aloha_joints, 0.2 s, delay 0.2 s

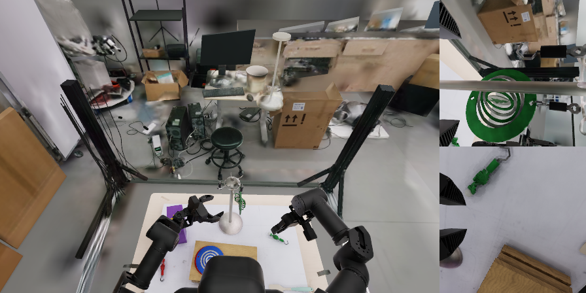R joints -71 -47 69 -73 109 -80 -31, 450 -252 112, -9 48 -87, -40 78 48, 30. L joints -18 31 -20 -113 27 33 -31, 527 37 239, 53 -81 -24, -84 -54 -1, 94. Camera -75 20 1256, 71 2 -71, 2 -100 -1
[-0.312, 0.546, -0.350, -1.968, 0.468, 0.585, -0.537, 1.00, -1.230, -0.822, 1.196, -1.266, 1.909, -1.398, -0.545, 0.31]

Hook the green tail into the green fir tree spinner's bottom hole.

[-0.312, 0.546, -0.350, -1.968, 0.468, 0.585, -0.537, 1.00, -1.373, -0.834, 1.506, -1.474, 2.157, -1.265, -0.627, 0.32]
